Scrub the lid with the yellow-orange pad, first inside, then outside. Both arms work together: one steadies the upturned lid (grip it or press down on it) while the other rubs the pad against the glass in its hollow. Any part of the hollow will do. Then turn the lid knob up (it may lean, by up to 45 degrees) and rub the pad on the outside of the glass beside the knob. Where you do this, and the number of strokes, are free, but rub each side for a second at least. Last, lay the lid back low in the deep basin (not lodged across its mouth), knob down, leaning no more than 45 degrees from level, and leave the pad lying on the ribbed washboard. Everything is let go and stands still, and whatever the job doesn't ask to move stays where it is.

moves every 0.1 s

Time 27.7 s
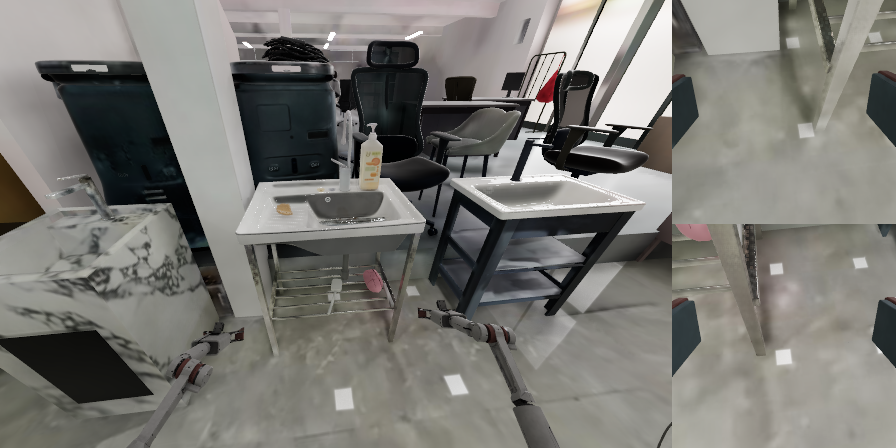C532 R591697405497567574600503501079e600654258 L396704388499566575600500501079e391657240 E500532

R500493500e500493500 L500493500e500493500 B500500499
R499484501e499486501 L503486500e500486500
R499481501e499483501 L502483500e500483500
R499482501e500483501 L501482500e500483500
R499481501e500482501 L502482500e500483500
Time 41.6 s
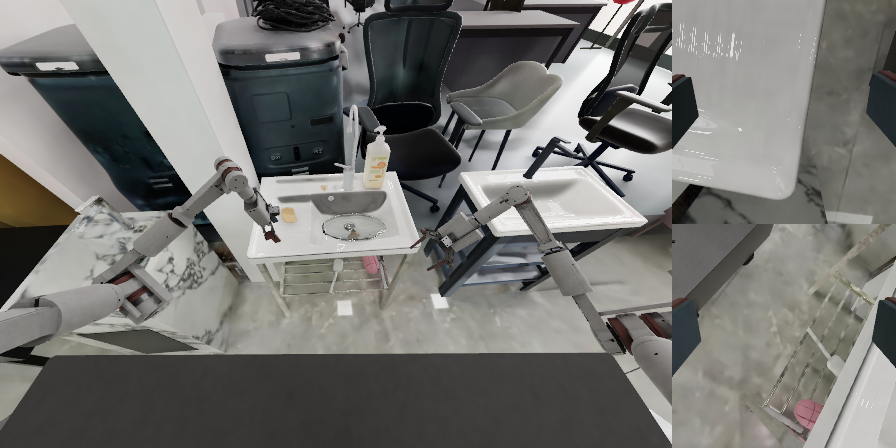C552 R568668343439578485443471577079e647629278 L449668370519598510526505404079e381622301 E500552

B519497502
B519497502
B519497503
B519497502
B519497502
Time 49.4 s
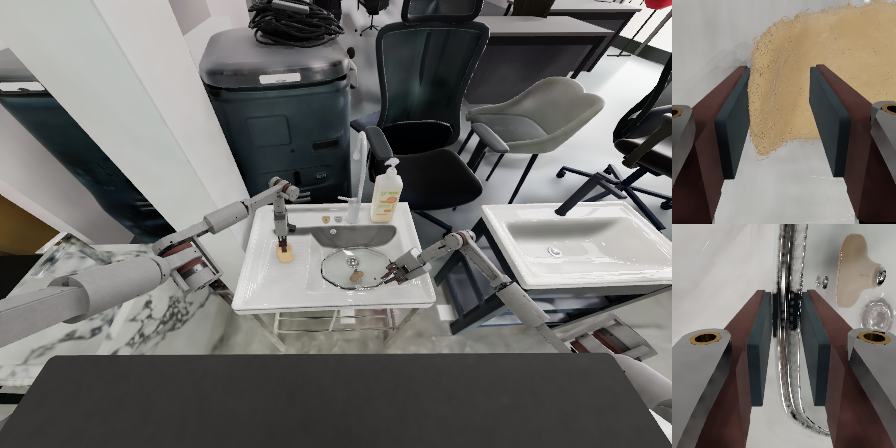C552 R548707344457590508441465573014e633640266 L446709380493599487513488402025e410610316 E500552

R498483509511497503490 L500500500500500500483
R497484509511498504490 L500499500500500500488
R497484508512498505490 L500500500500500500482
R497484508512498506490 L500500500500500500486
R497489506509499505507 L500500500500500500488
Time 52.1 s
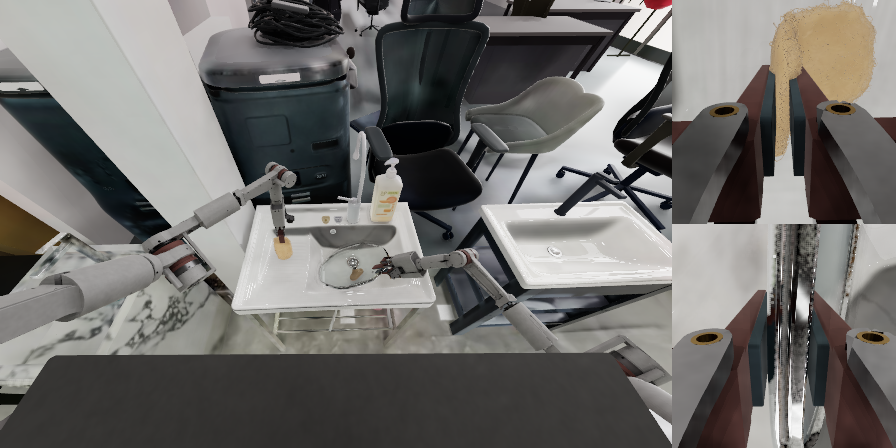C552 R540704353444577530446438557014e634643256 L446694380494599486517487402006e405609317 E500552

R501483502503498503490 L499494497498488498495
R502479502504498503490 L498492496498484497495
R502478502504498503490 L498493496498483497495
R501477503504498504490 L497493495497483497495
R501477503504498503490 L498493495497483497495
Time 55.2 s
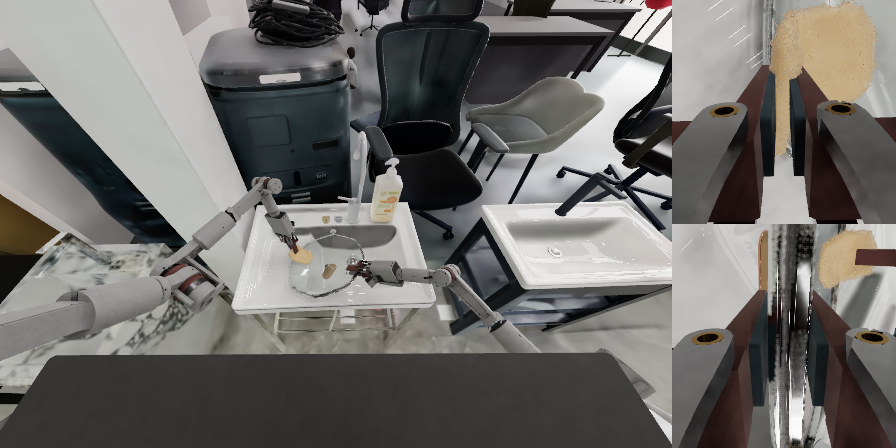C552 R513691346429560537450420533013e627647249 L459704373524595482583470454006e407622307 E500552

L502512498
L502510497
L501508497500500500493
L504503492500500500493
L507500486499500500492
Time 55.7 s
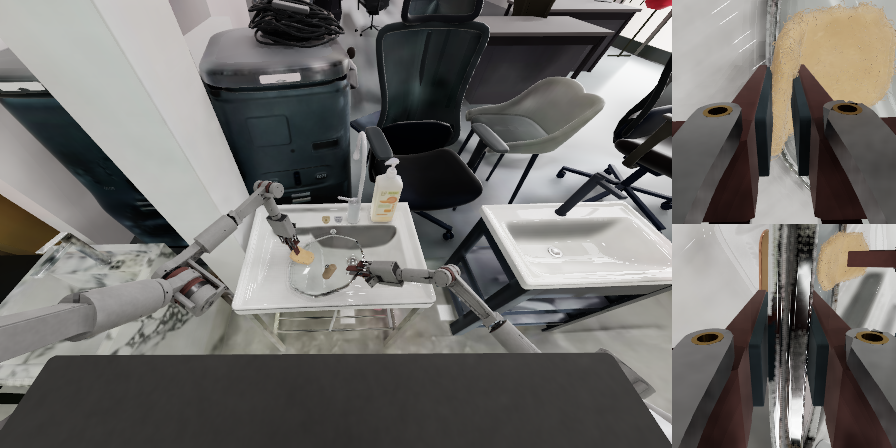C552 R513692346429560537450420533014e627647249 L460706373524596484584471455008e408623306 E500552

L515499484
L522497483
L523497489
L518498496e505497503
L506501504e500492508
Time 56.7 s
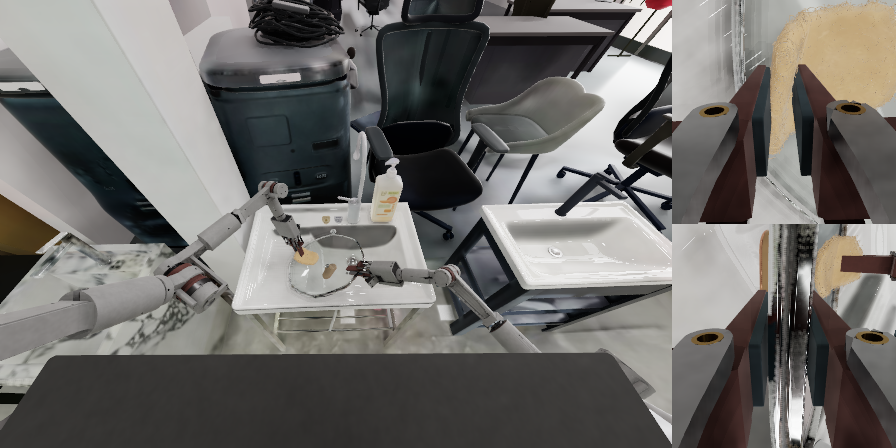C552 R513692346429560538449420532014e627647249 L463707372526595481583468454010e409622307 E500552

L493500494
L503498488
L514498485
L522496485
L520496491
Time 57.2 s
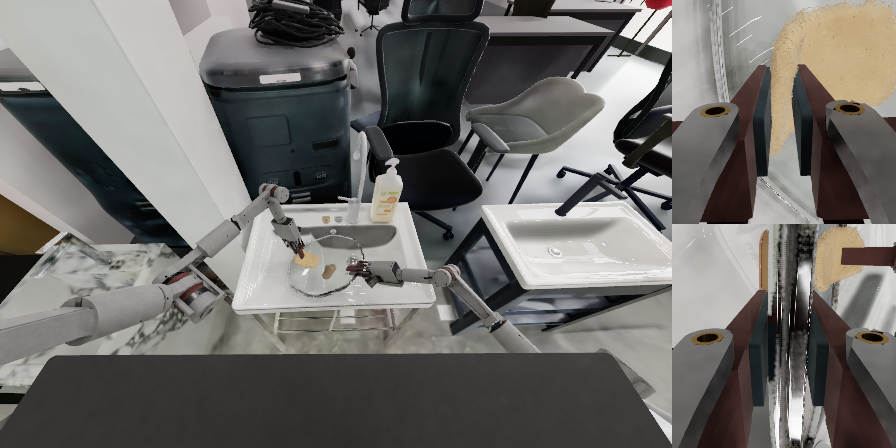C552 R513692346429560537449420533014e627647249 L466705368524595483584470454009e408625304 E500552

L518498497
L507501504
L497503510
L486505512e492490510
L478506514e488490509
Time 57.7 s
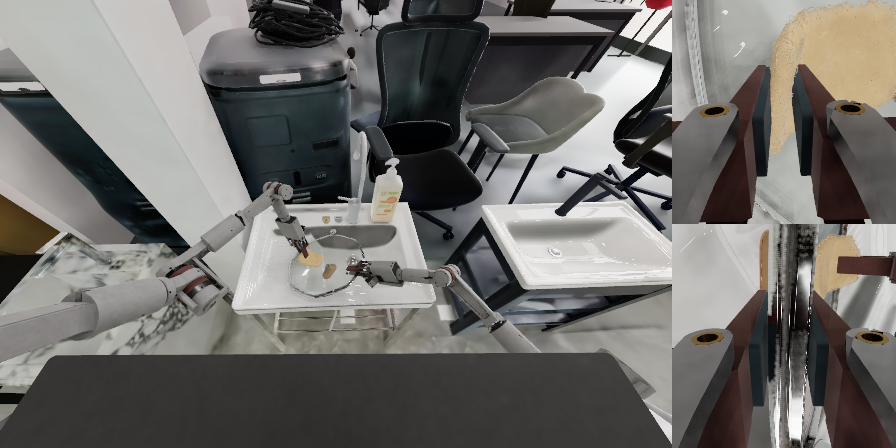C552 R513692346429560538449420532014e628647249 L469706369526595481582468453010e410622307 E500552

L477505509
L481503502
L493500494
L504498487
L514497485
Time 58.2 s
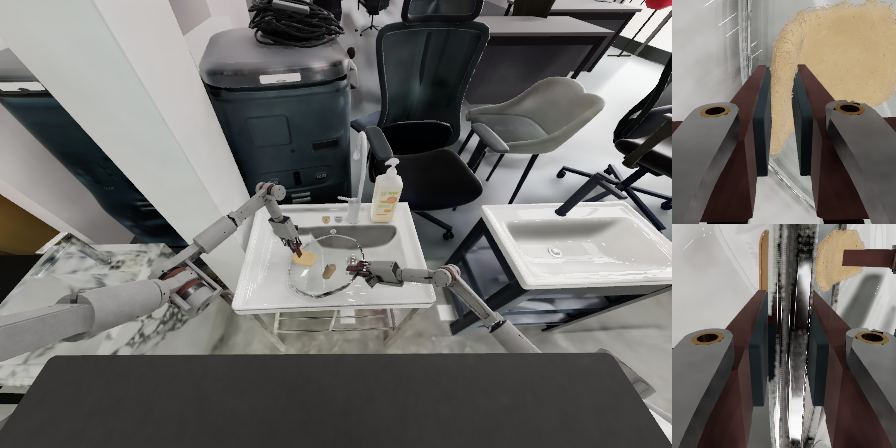C552 R513691346429560537449420532014e627647249 L462706370525595482584470455009e406623306 E500552

L521496485
L520497491
L518498497
L510499499
L504500499
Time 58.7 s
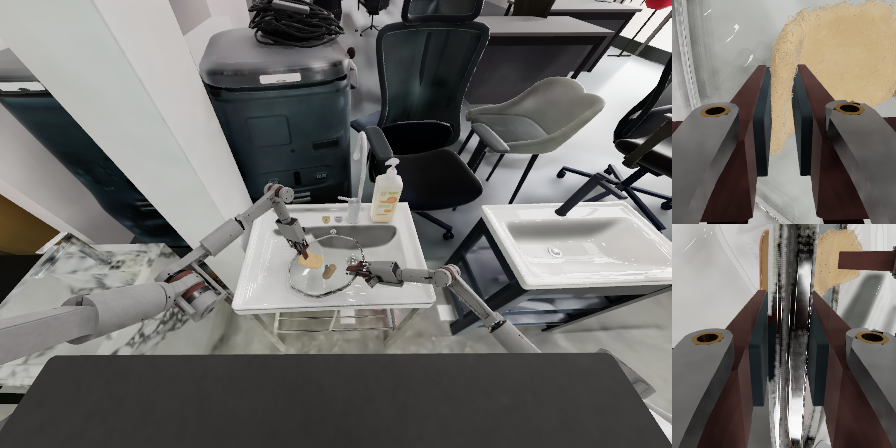C552 R513692346429560537449420533014e628647249 L469705367524595482583470454009e409624305 E500552

hold
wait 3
L496494501
L492488504
R501491499499500499490 L484480507502499501491
R503482499498500497490 L478474508503498501493
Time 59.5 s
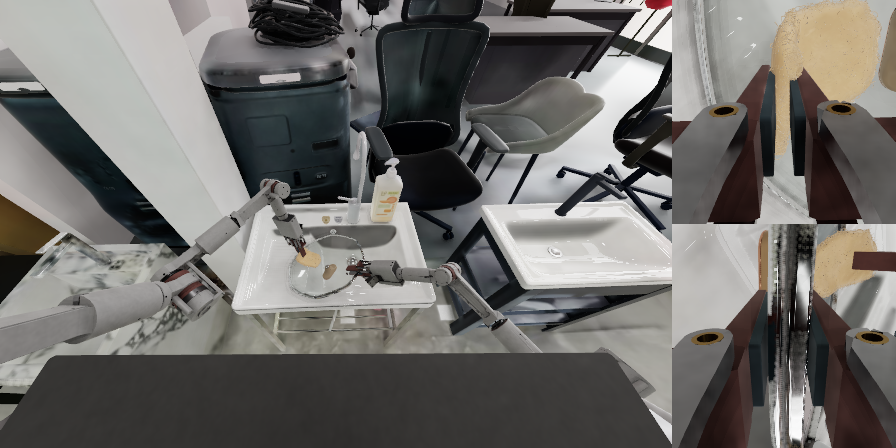C552 R513689345430562536447422532014e627647251 L466699368524595483584470454006e405625304 E500552

R505470502497501495490 L471474503505496502495
R507461503496501493490 L464474497508493503495
R506453505495501492490 L461475493510492503495
R505449506494502491490 L459476492510492503495
R504446509493504489490 L459477490510492504495
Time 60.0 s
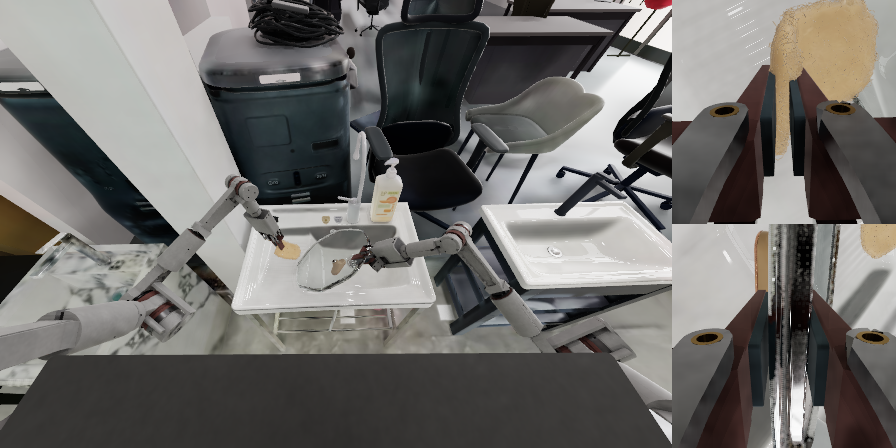C552 R518669345444577529434437541014e623642270 L446684366520598502591482463005e388632294 E500552

R503444510491505488490 L460477491510492504495
R502446511489509488490 L468482492508493503495
R503451512487514488490 L476487494506495502495
R502456513484520487490 L487493497503498501495
R502459513482524486490 L495498499
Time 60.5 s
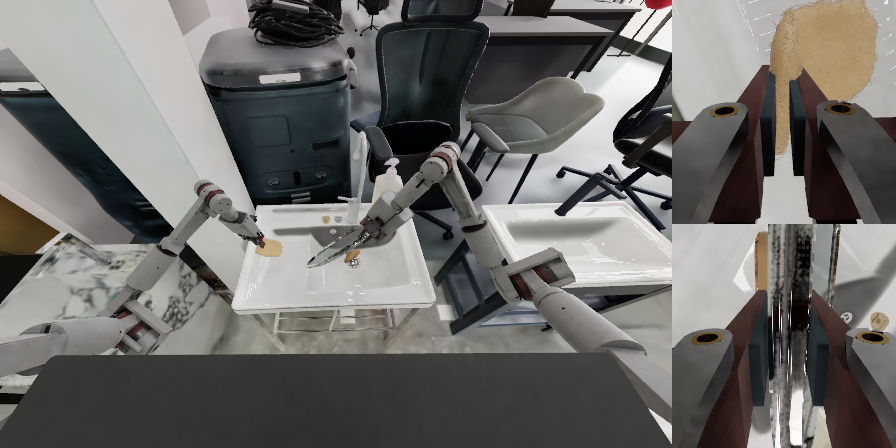C552 R522644350473595515438471573014e601625303 L433677363514598514595491470005e378635286 E500552

R499466510484525489490
R498473509487528492490e452473520
R499484506490531495490e459487506
R496492504493533498490
R498497503493534498490
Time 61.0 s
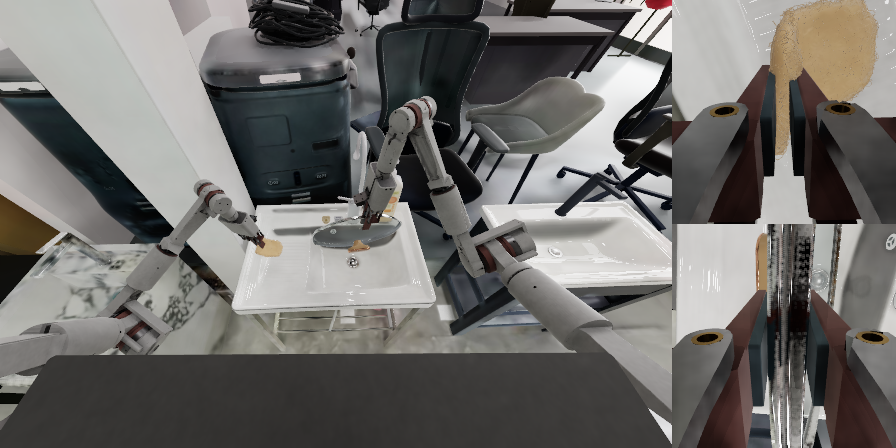C552 R522635354491599504488495599014e580614313 L433677363514598514595491470005e378635286 E500552

R498497503493534498490
R497497503494534500490
R497498502495534501490
R497500501495534503490e481505491
R496500501495534504490e482507489
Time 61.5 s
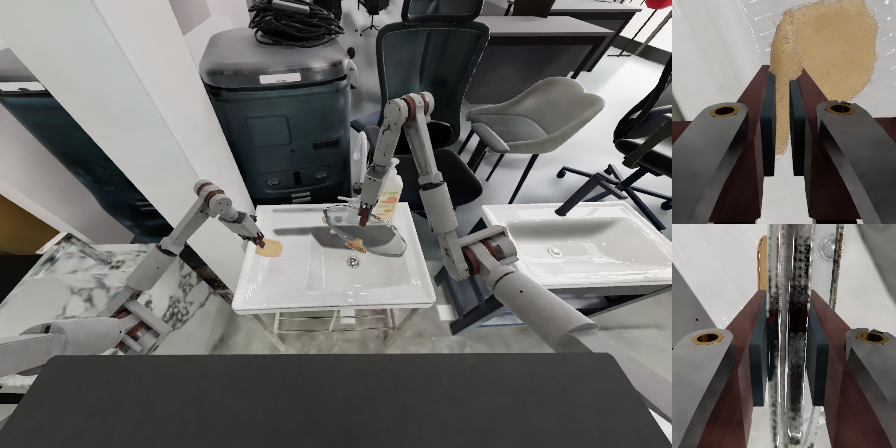C552 R521634356491600500552505585014e570614310 L433677363514598514595491470005e378635286 E500552

R495500500495535504490
R496500501496535504490
R496500501495533506490
R495499500494532508490
R496499501493528514490
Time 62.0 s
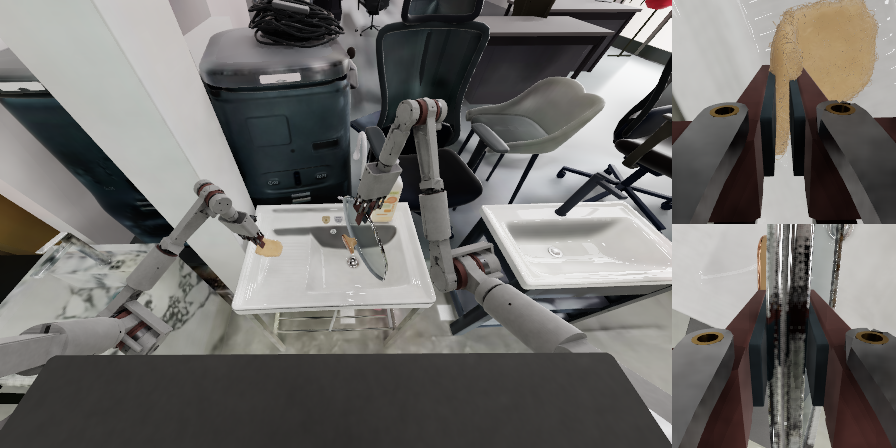C552 R519633356478598499591520537013e563618304 L433677363514598514595491470005e378635286 E500552

R497498501492524520490e505516487
R499499501491521525490e510520484
R500500502491518528490
R500507502492514530490
R500514501493510531490 Le503503497
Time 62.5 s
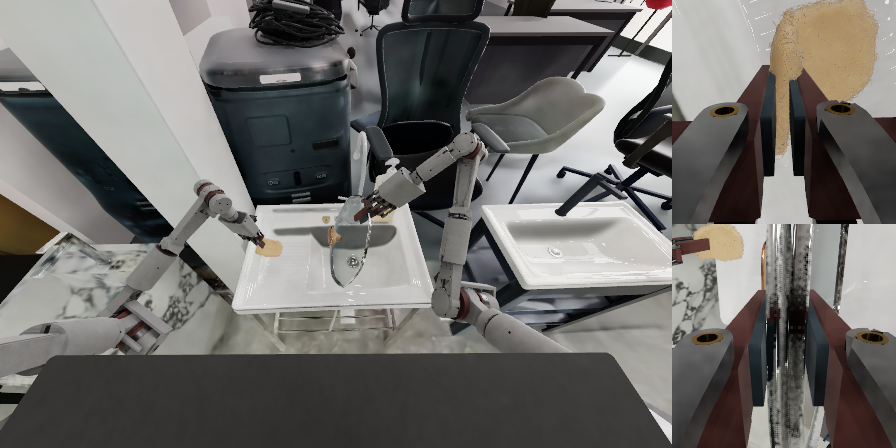C552 R517634358433574500574567503014e565630292 L432677363514598514595491470005e378635286 E500552

R500525500495505533490e514532461 Le504503497
R499532499498500535490e519530462
R501540499497499531490 L502502499500499498495
R499540501497500529490 L503503499500498496495
R497541502497500523490 L506508499499496492495
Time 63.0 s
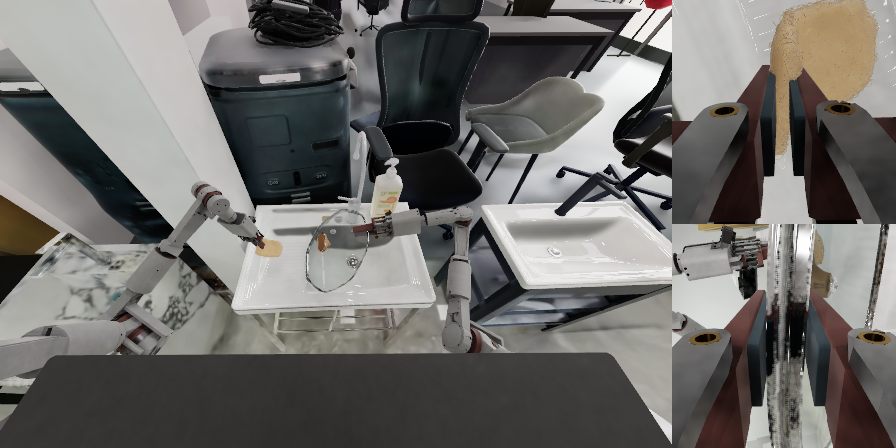C552 R516653359403524500524597502014e571641277 L433678363518597515595486472005e379637283 E500552

R495541503497500518490 L509512499498494489495
R496535504497500512490e518502505 L510515497497493487495
R498529505497500507490e519500508 L512516497497492485495
R500523504498500503490 L512517497497492485495
R500519504 L511517497497493485495
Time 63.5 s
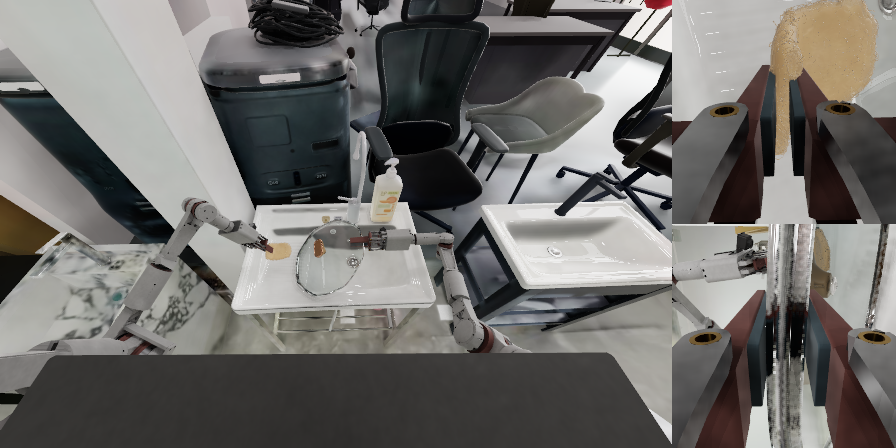C552 R514669361400508500508600500014e579641279 L440686362542590515591460486005e381642273 E500552

R500518505 L511517497497493485495
R501518504 L511517497497492485495
R501515503 L509514498498494489495
R500511502 L506510498498496492495
R500505501 L503505499499498496495
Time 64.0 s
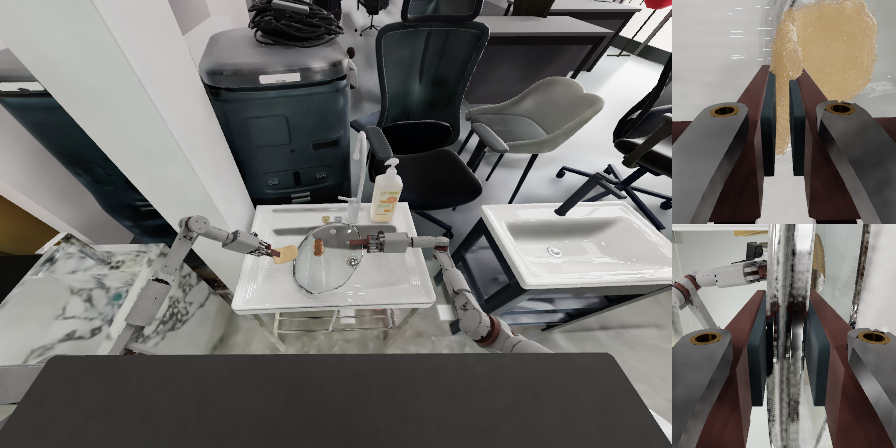C552 R514676363400507500507600500014e583639283 L445692362559579517581441497005e384647264 E500552

L500502499
hold
hold
L503506499
L507511499
L510514499
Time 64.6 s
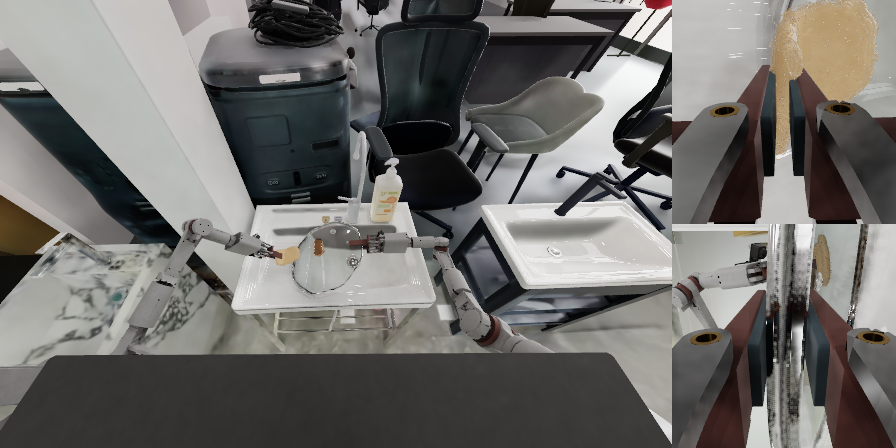C552 R514677363400507500507600499014e583639283 L447695362559579517580441497005e385647263 E500552

L513517499
L512515499
L509512499
L506509499
L504507498
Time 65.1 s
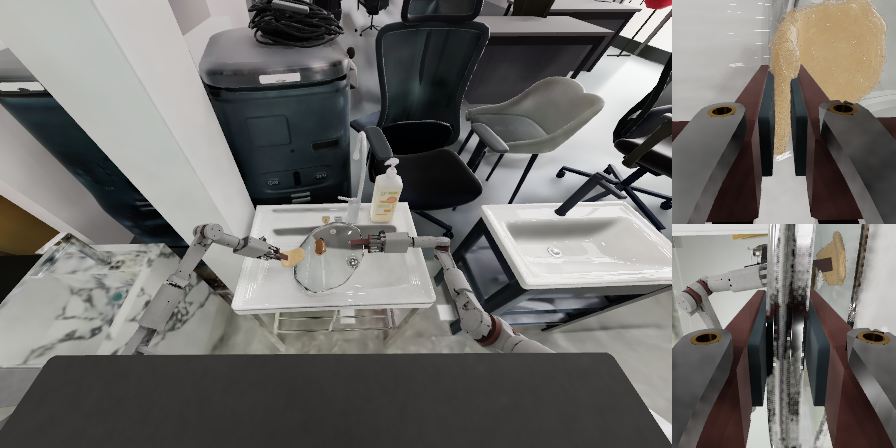C552 R515677364400507500507600498014e583639284 L451701363559579519580441498007e389648263 E500552

L508500501
L512494505
L518489503
L524485499
L521487494
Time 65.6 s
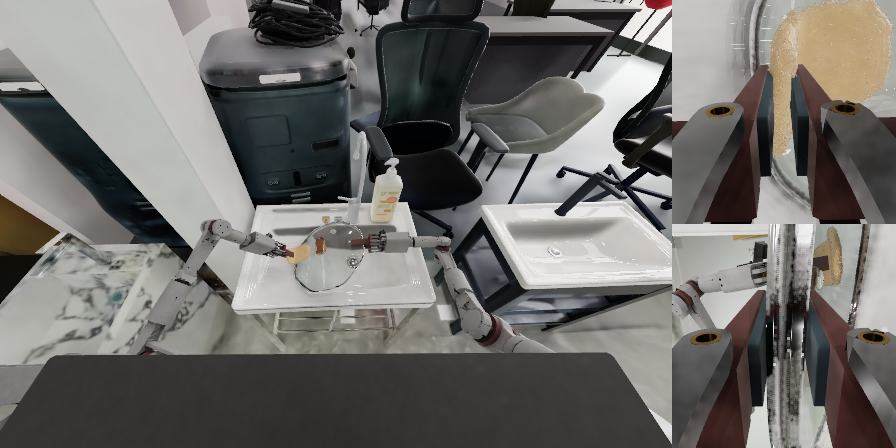C552 R515677364400507501507600498014e583639284 L458696364558579518581441498007e392648265 E500552

L517491491
L503501490
L493507490
L484513494
L479517497
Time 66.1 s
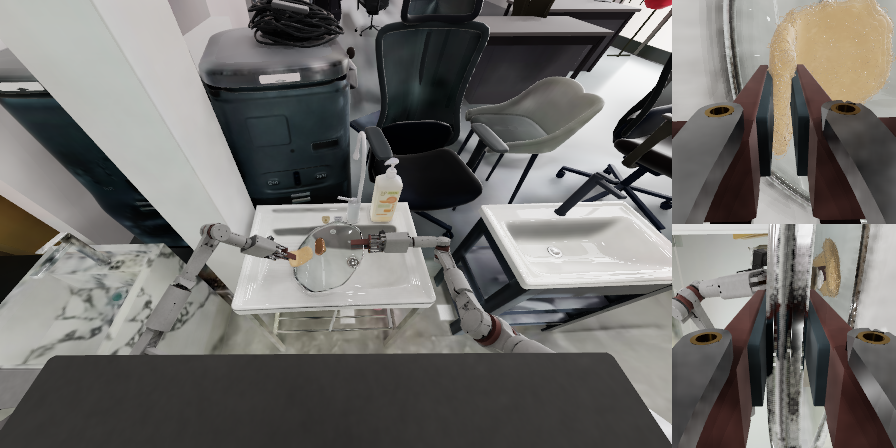C552 R515677364400507500507600498014e583639284 L458697361560578518579439497008e392649262 E500552

L481516502
L485512506
L497502507
L508495507
L516489503
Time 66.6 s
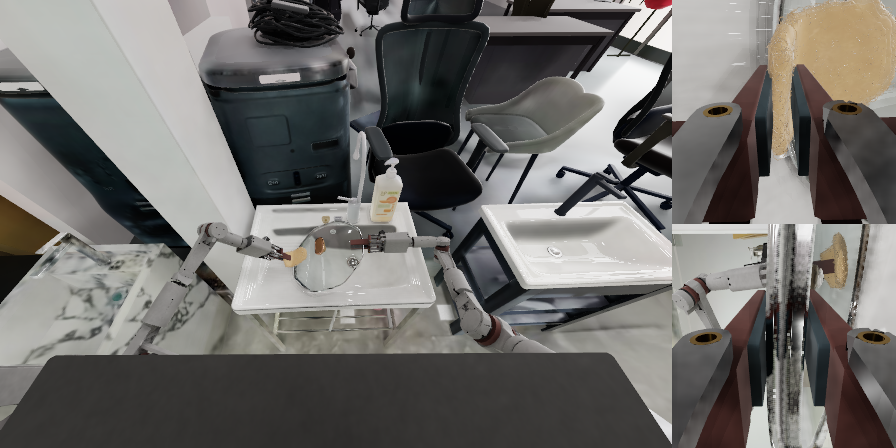C552 R515677364400507501507600499014e583639284 L453701363558579517581441497008e390648264 E500552

L522485500
L520487495
L515491492
L502500491
L492507491
